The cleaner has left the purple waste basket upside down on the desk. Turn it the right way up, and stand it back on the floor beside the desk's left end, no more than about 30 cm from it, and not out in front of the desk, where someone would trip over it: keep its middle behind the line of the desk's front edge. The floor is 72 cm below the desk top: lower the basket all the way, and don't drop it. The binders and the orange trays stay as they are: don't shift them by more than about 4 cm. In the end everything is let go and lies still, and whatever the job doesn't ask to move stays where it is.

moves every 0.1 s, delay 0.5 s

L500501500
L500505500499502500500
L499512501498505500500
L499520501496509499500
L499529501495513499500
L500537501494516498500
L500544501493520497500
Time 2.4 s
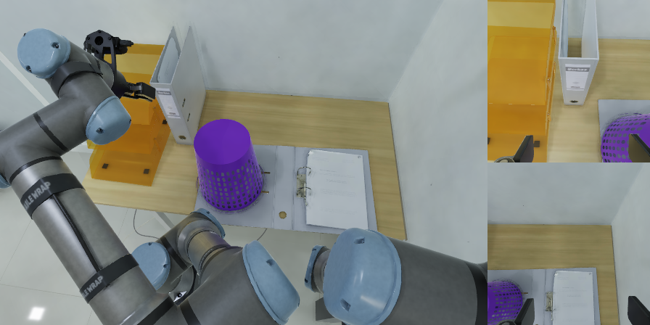C560 R566571367504589544599501488088 L416642384505587549599500490087

L502551500493523496500
L503556498493526495500
L505560496494528494500
L507562494495530493500
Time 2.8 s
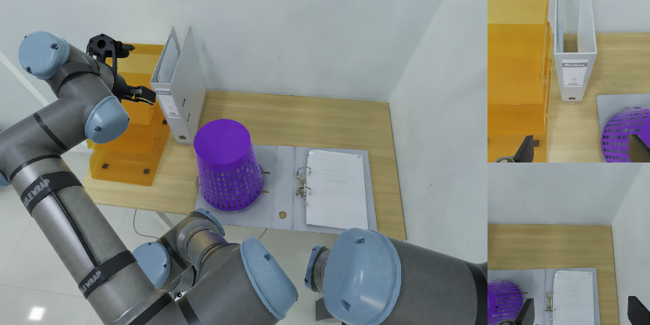C560 R566571367504589544599501488088 L416646384508588546599499483087

L509564492497532491500
L511564490498533489500
L514564488500533487500
L517562486502533486500
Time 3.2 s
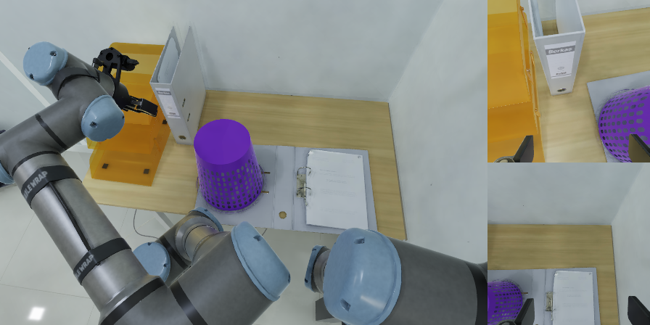C560 R566571367504589544599501488088 L416658384518590538594495466087

L519559484505533484500
L521556483507532483500
L523552482509530482500
L524547482511529481500
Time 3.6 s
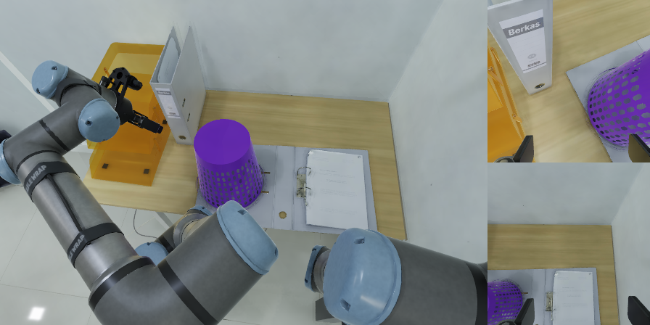C560 R566571367504589544599501488088 L418673383533590528581488443087

L525543482513526481500
L526538482514524481500
L526534483515522482500
L525529484516519482500
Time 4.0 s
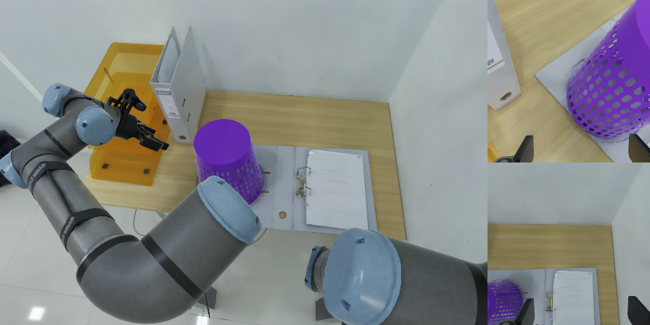C560 R566571367504589544599501488088 L422688379551584519560481423087

L524525485516517483500
L522520487515514484500
L520517489514512486500
L518513490513509487500
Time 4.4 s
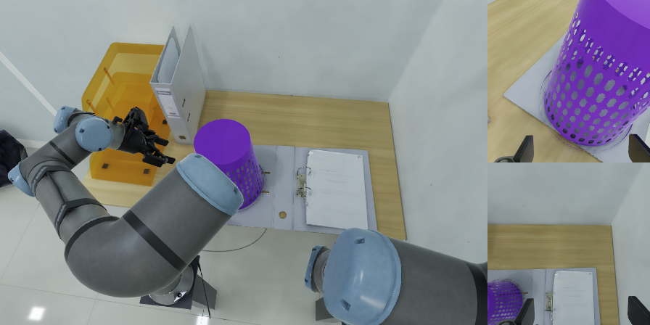C560 R566571367504589544599501488088 L428699375567573513538481409087

L515510492511507489500
L512508494509505491500
L509505496507504494500
L506503497505502496500
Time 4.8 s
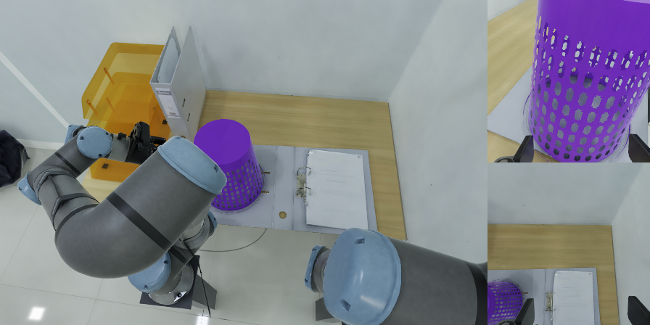C560 R566571367504589544599501488088 L434705371578561510521489403087

L504502498503501498500
L502501499
hold
hold
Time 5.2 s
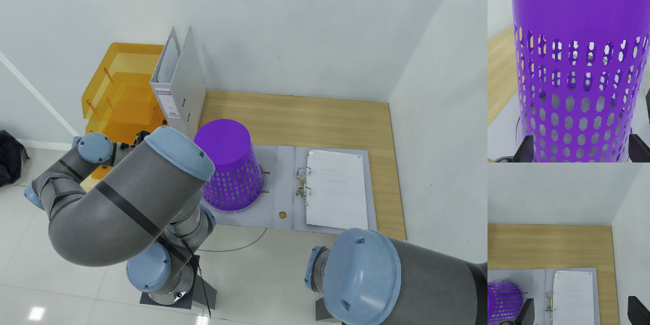C560 R566571367504589544599501488088 L437708369584553510514496401087

hold
hold
R500502502
R498507506499497500500
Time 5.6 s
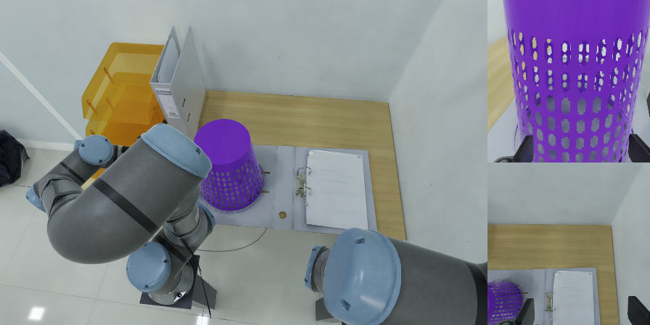C560 R566571367504589544599501488088 L439709368586550511513500401087

R496515514498493501500
R493525523497487501500
R490536533495482502500
R486548541494477503500
R482560547494472504500
R478571552494468505500
R473582554494464506500
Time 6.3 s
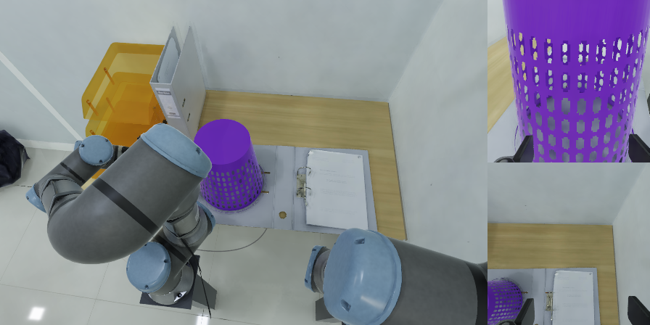C560 R566573368503590544600501490088 L439709368586550511513500401087

R468592554495461507500
R463602552496458509500
R459609548497456511500
R454616542499455512500
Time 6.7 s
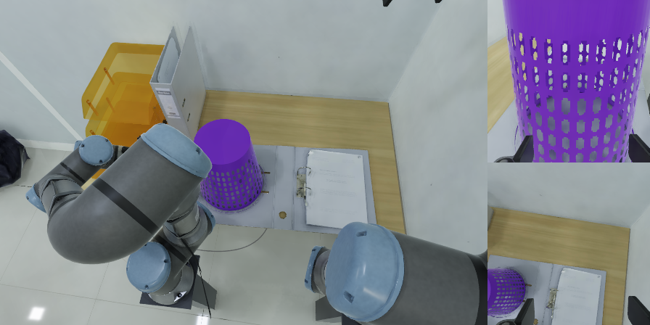C560 R563583377494592539600503508088 L439709368586550511513500401087

R464590530500466510500
R460593523502466512500
R457597517503465513500
R451607511505463516500
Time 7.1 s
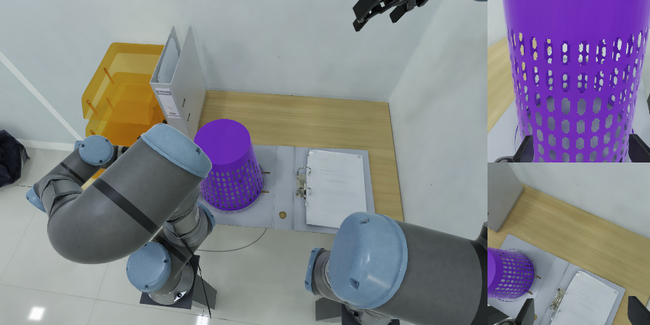C560 R555604390477593530592510539088 L439709368586550511513500401087

R445615505507461518500
R442617496508461520500
R454589494507471516500
R454587487508472516500
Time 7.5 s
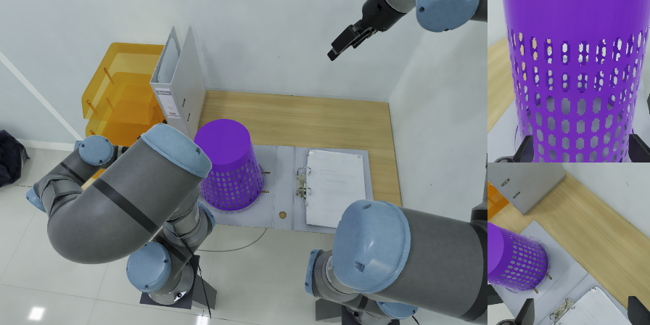C560 R546629399460590520573518566088 L439709368586550511513500401087

R454584480509474517500
R451587473511473519500
R449588466512474520500
R449584461513476521500
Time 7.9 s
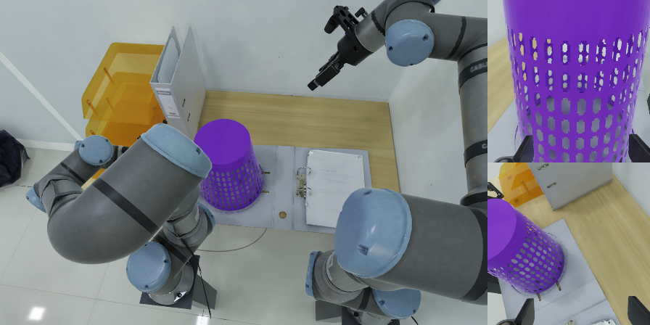C560 R535652401446583510549522584088 L439709368586550511513500401087

R451577458513478520500
R455568457513481519500
R460559458512484517500
R466549461511487515500
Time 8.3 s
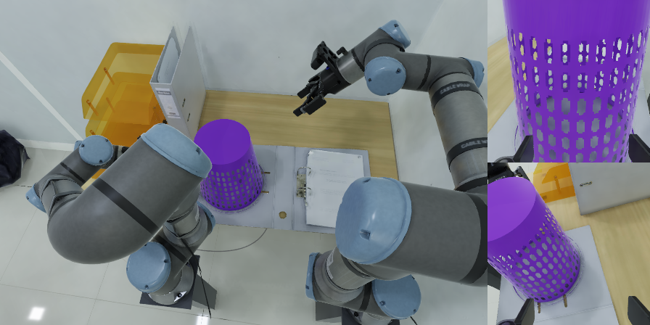C560 R522676397432573500521521595088 L439709368586550511513500401087

R471540465510490513500
R477531472508492510500
R484522479506495508500
R490514486504497505500
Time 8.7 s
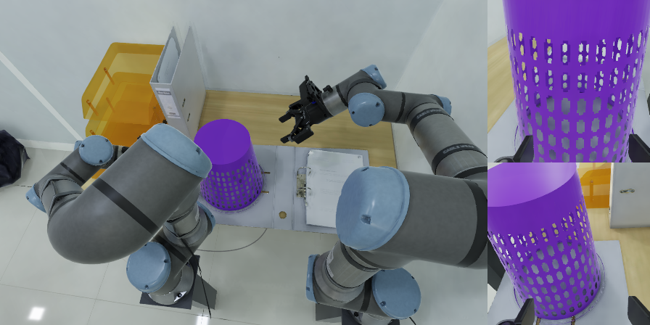C560 R512693389422562493502513599088 L439709368586550511513500401087

R494508492502498503500
R497504496
R498502498
hold
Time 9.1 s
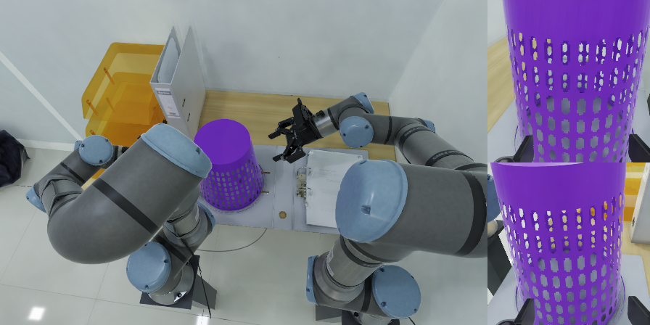C560 R503705379416553490490503599088 L439709368586550511513500401087

hold
hold
R500501499500500500460 L505500500
R500501499500500500460 L509501501
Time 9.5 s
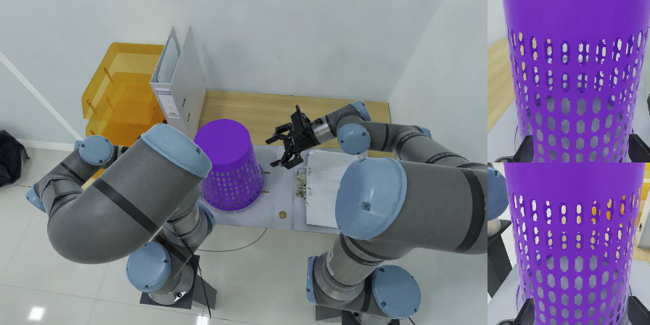C560 R502708376414550489488500599088 L439709368586550511513500401087

R501501499500500500460 L512501501
L514501501
R502501499500500500460 L514501501
R502501500500500500460 L514501501
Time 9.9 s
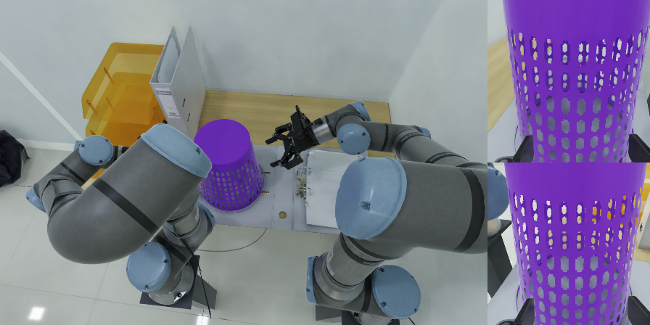C560 R501708376414550489487500599088 L439709368586550511513500401087

R502501500500500500460 L513501501
R502501500500500500460 L512501501
R502501500500500500460 L511501500
R502501500500500500471 L509501500
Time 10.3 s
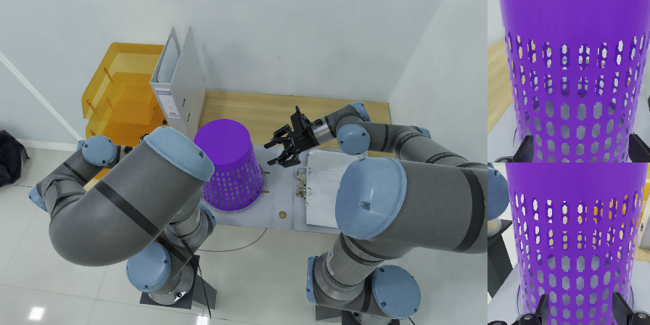C560 R501708376414550489487500599056 L441709368586550511513500401087

R502500500500501500485 L509501500
R502500500500501500492 L508500500
L507500501
R502500500 L506500501
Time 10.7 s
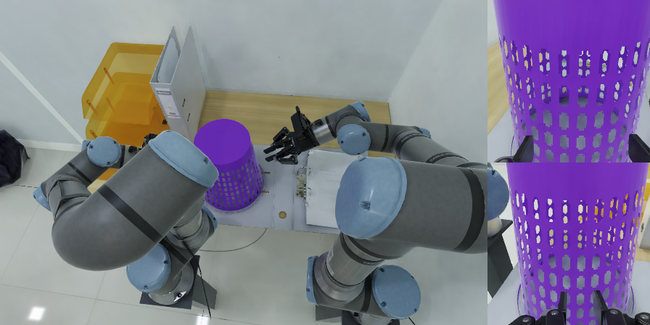C560 R502708376414550489487500599022 L444709369586550511513500401087

L505500501
L504501500500500500477
L503501500500500500477
L502501500500500500477
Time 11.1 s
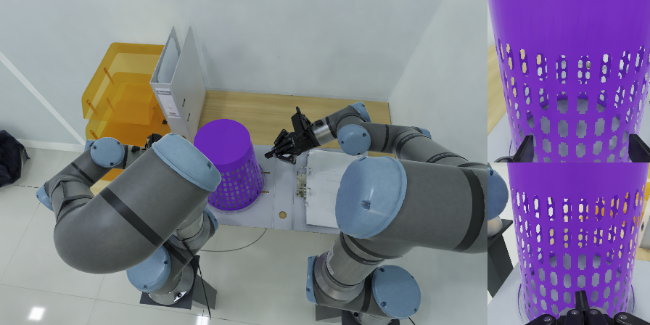C560 R502709376414550489487500599000 L446709369586550511513500401087

hold
L501500500500500500490
hold
hold
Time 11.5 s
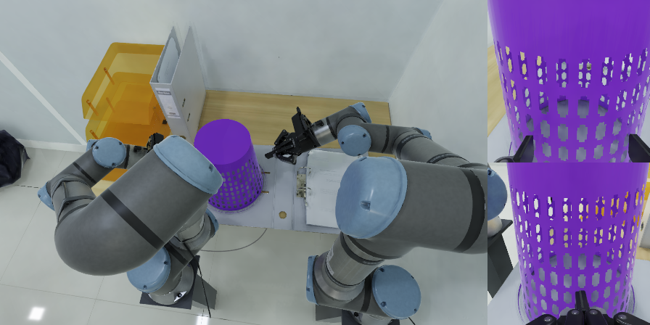C560 R502709375414550489488500599000 L447709369586550511513500401087

hold
hold
hold
hold
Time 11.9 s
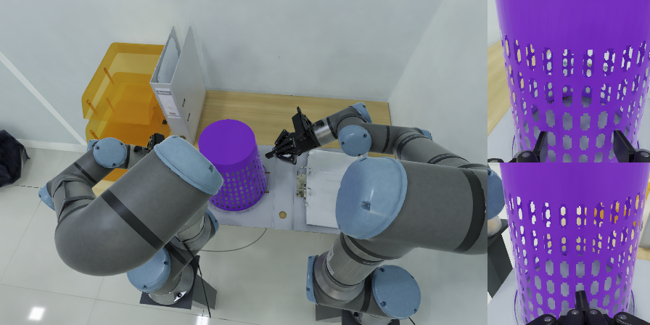C560 R502709376414550489488500599000 L448709369586550511513500401064

hold
R498500500
R497500500
R496500500 L501500500
R496500499
R496500499
R496500499
R495500499 L501500500
R495500499
R495501499 L501500500
R495501499 L501500500
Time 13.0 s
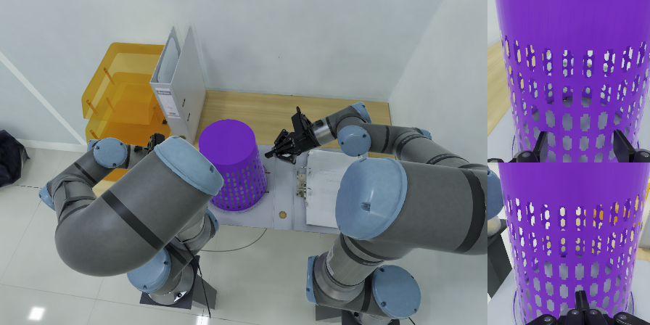C560 R502709376414550490488500599000 L448709369586550511513500401064

R496501499
R497501499
R498501499
R498501499
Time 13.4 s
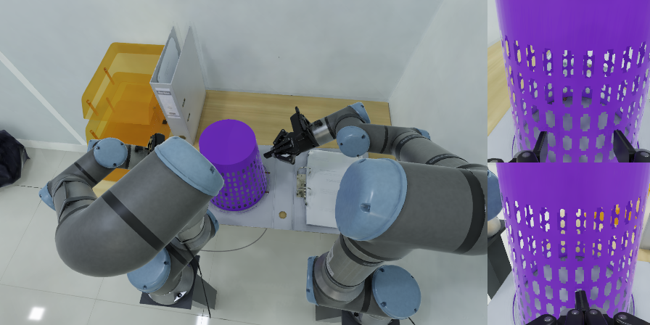C560 R501708376414550490488500599000 L448709369586550511513500401064

R498501499
R498501498
R498501498
R498501498
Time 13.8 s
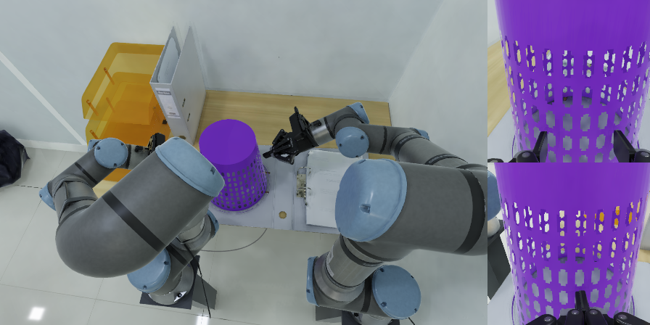C560 R500708376414550490488500599000 L448709369586550511513500401064

R498501498
R498501498
R498501498
R498501498
R498501498
R498501498
R498501498 L501500500
R497501498
R497494497499500505500 L502494499500501495500
R496488496498500509500 L502487499501501490500
R496485495498500511500 L502485498501501488500
R496481495498500514500 L502480498501501485500
R495479494498501516500 L501478497501501484500
R495481495498501514500 L501480498501501486500
R495480494498501515500 L501478497501501485500
R495479493498501516500 L501477496502501484500
R496483494498501513500 L501481497501500487500
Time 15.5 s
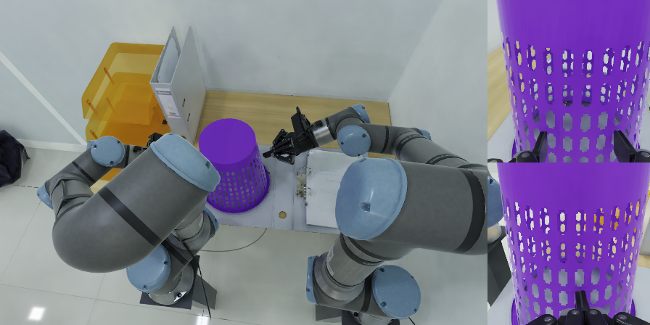C560 R500707375412545490488500599000 L448707369588546511512500401065

R495482494498501513500 L501481497501500486500
R495482494498501513500 L501480497501500486500
R495481494498501514500 L501479497501501485500
R495480493498501515500 L501478497501501484500
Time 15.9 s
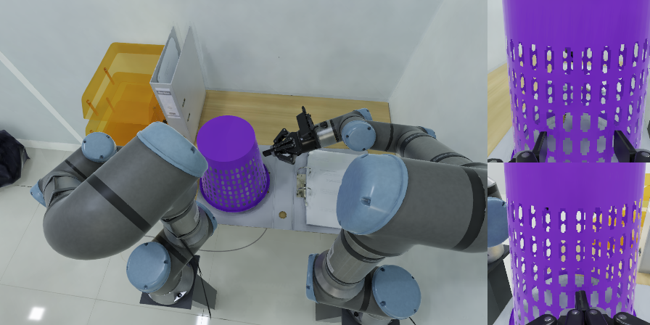C560 R500702374407534490489500599000 L448702368593535510511500401065

R495480494498501515500 L500478497502501485500
R495481494498501515500 L500478497501501485500
R496481494498501514500 L500479497501501485500
R497481495498501514500 L499479498501501485500
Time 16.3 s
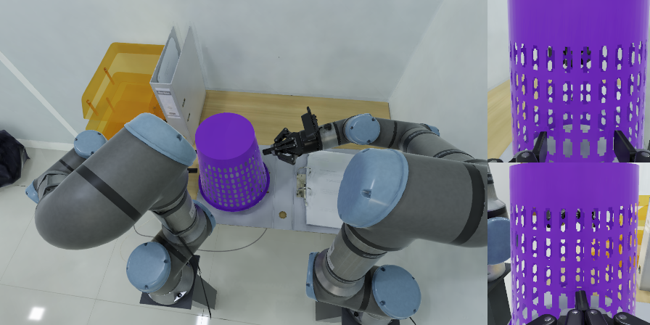C560 R499697373403523490490500599000 L448698367597524510510500401065

R497486496499501511500 L500484499501501489500
R497490496499500507500 L500489499500500492500
R497494497499500504500 L501493499500500495500
R497497499 L501496500
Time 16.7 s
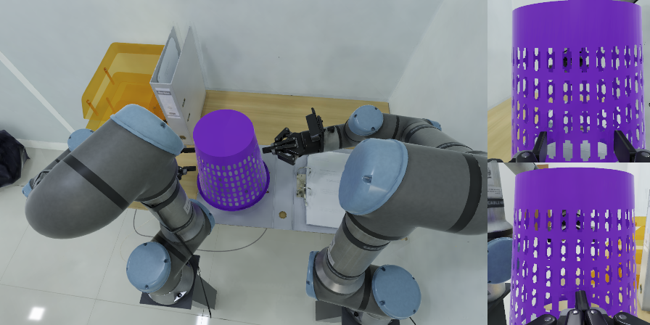C560 R499692371401511491491500600000 L448693366599511509509500400065

R497499499 L501498500
R497500498 L501498500
R497500498
R497500498
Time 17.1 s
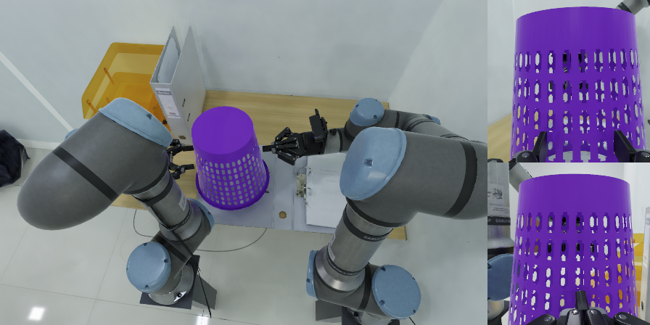C560 R499689371400501492492500600000 L448689366600502509509500400065

R497500499
R497500498
R497500498
R497500498
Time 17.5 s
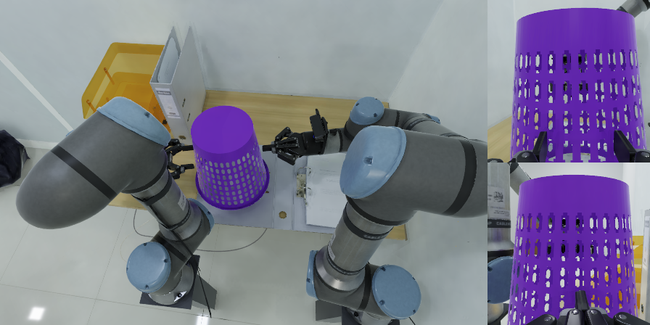C560 R499688371400500492492500600000 L448688366600500509509500400065

R497500498
R497500498
R498500498507499501500 L501499500507500500500
R498500498514499501500 L501499500514500501500
R498500498530499503500 L501499500530500502500
R498501498544499504500 L501499500545500503500
R498501498562499505500 L501499500562501505500
R498501498575499506500 L501499500575501506500
R497500498584499507500 L501499500584501507500
R497500498590499508500 L501499500590501507500
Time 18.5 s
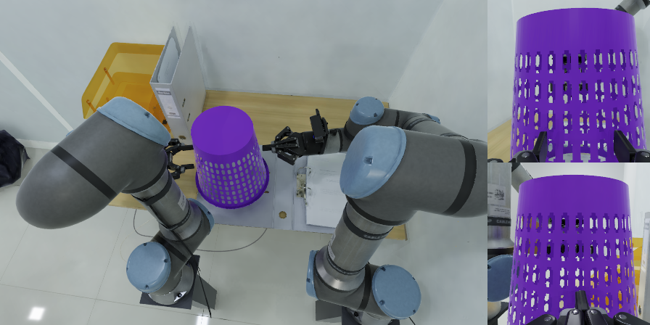C560 R499688371400500492492497600000 L448688366600500509509503400065

R497500497593499508500 L501499499593500507500
R497500498595499508500 L501499499596500508500
R497500498598499508500 L501499499598500508500
R497500498601499509500 L501499499601500508500
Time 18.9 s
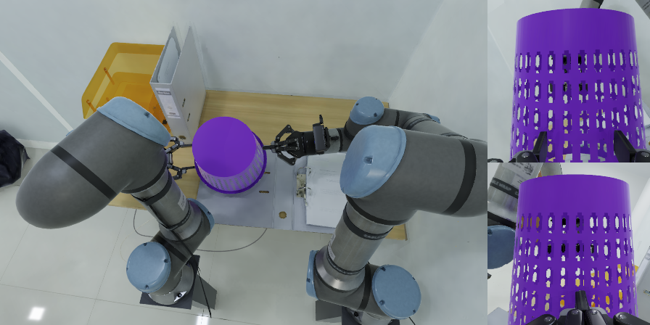C560 R499688371400500492493450586000 L448688366600501509507550414065

R497500498603499509500 L501499499604500508500
R497500498606499509500 L501499499606501509500
R497500498607499509500 L501499500607501509500
R498500498607500509500 L502499499608501509500
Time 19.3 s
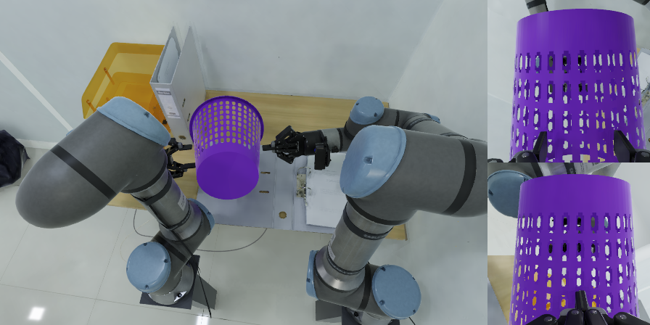C560 R499688371400500492497406533000 L448688366600501509502594467065

R498500498602500509500 L502498499603501508500
R498500498597500508500 L502498499597501508500
R498505499577497503500 L501504499577502510500
R498510500557496497500 L501509498556503512500
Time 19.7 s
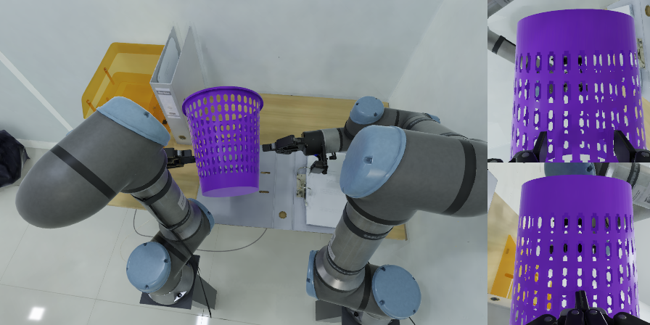C560 R499688371400500492503407464000 L448689366600501509496593536065

R498515501539495492500 L500514498537502515500
R497519502523495487500 L499518498520502517500
R497521503514495484500 L499521497511501518500
R497522503509496483500 L498522497506500519500
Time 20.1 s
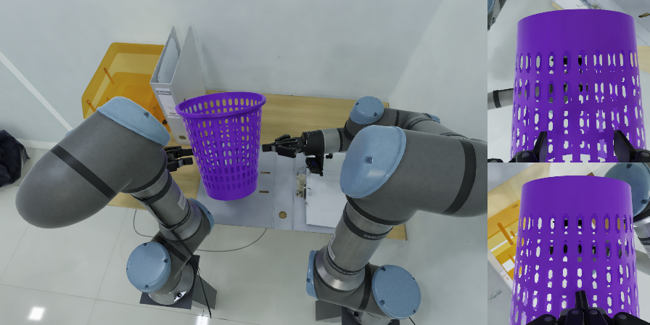C560 R499688371400500492507452412000 L448689366600501509492548587065

R497523503508496481500 L498524497503500519500
R497523504507496481500 L497525497502499520500
R497518503506497485500 L498520498501499516500
R497519503506497484500 L498520498501499516500
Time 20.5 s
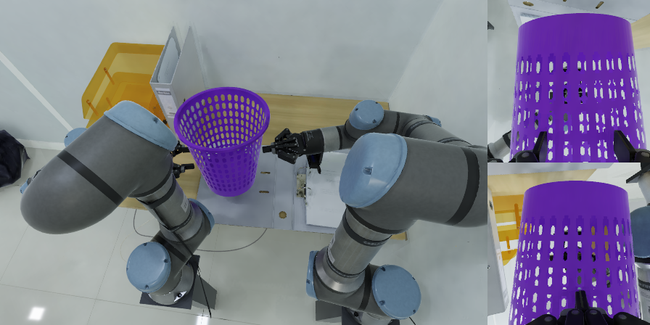C560 R499692371401509490509489401000 L447692366599509510489511599065

R498519503506498484500 L498521498501499517500
R498518502505498485500 L499519498501499515500
R498519502505498484500 L499520498501499517500
R498520503505498483500 L498522498500499517500
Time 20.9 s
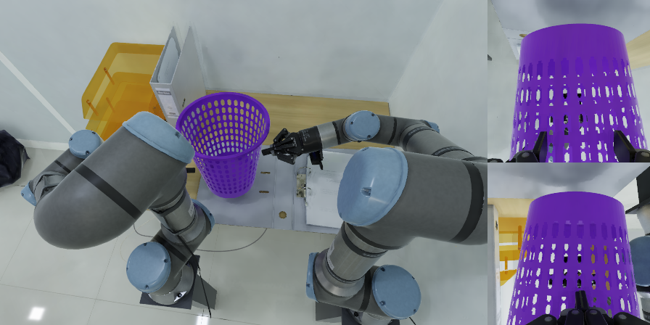C560 R499697372404525487512495401000 L447697366596525511488505599065

R497518503504498484500 L499520498499499516500
R497520503504498483500 L499521497498498517500
R497521503504498483500 L499522497498498518500
R497519503503498484500 L499520497497498516500
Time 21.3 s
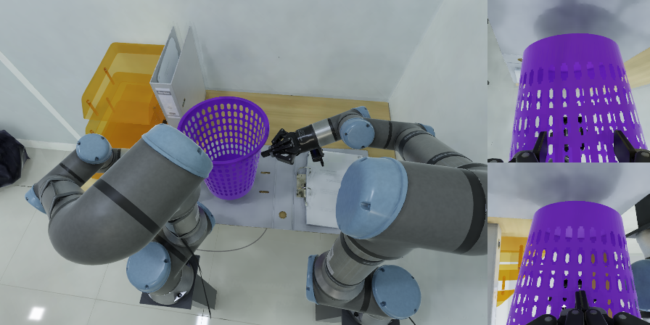C560 R498702373408538487514498401000 L446702366592538512486502599065

R497520502502498487500 L499521498498498514500
R497520502502498489500 L500522498498499511500
R497522501501498491500 L500523498498499509500
R497518501501499493500 L501519498498499506500
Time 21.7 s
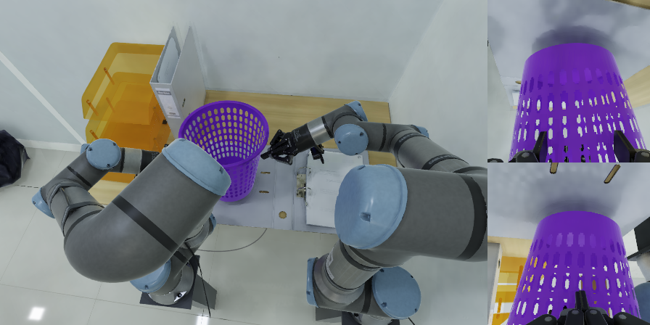C560 R498706373414549487515499401000 L446707366586549513485500599065

R502513501501499495540 L496513497499500504523
R507508501500500498540 L491508497499500502522
R507503501500500499540 L489499496498499502523
R507500501500500499540 L486492497498497502523
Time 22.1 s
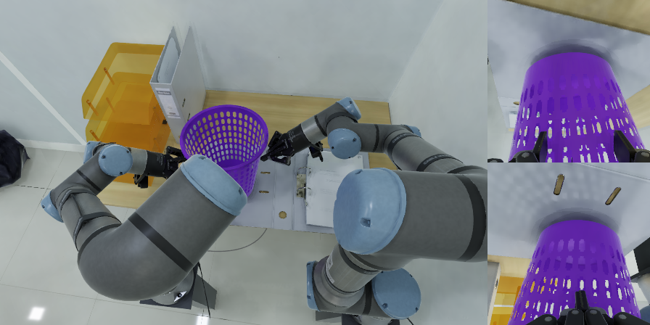C560 R498712374422561487517500401000 L445712365578561514483499599065

R506498500500500500540 L486486497497495503510
R504496500500500500540 L486482497496494503500
R503494501500500500540 L486480497496493503500
R503493501500500500540 L486478497496493503500
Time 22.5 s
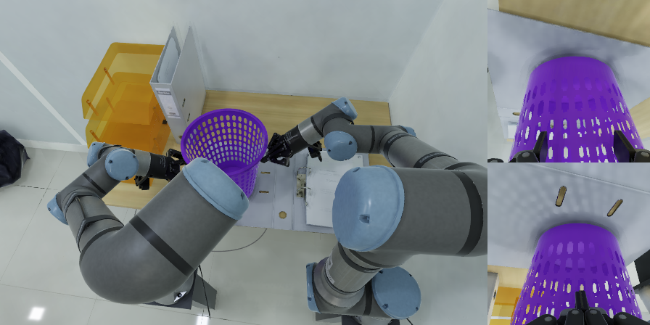C560 R499715375425565487517500402005 L445716365575565513482500598071

R503493501500500500540 L486478497496493503500
R502494501500500500529 L488481498496494502500
R502494501500500500515 L489481498496494503500
R502494501500500500508 L489481498495493503500
